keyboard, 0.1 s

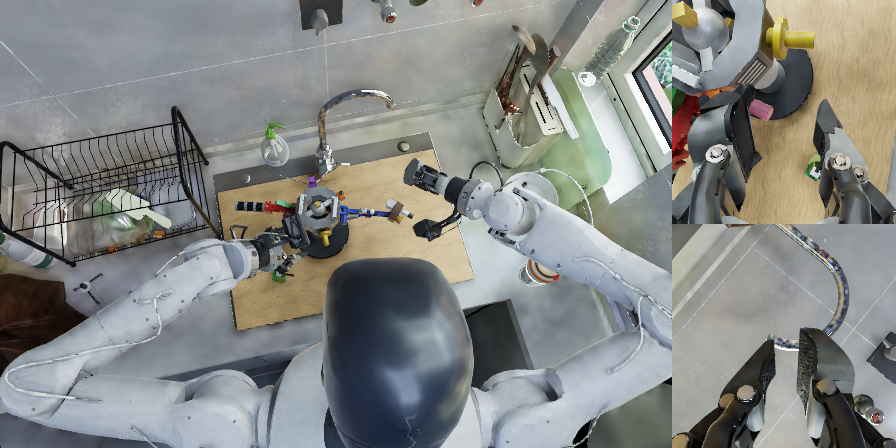R 154 962 451, -69 45 57, -62 -77 -14, 15. L -99 1026 300, 62 68 40, 36 21 -91, 38. Camera 1243, -1 95 32, 100 1 0

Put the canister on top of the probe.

L> d3 f2 s4 k4 e1 j2
